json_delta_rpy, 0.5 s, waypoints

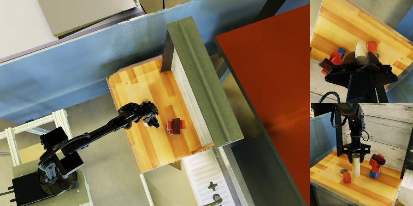R 320 96 122, -1 0 -100, -54 84 1, 28. Camera 308 -54 1069, 6 20 -98, 95 -31 -1

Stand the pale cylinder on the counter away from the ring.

{"arm": {"position": {"x": -21.1, "y": -67.8, "z": -18.6}, "rotation": {"roll": -0.1, "pitch": 0.5, "yaw": -7.7}, "grip": 0.32}}
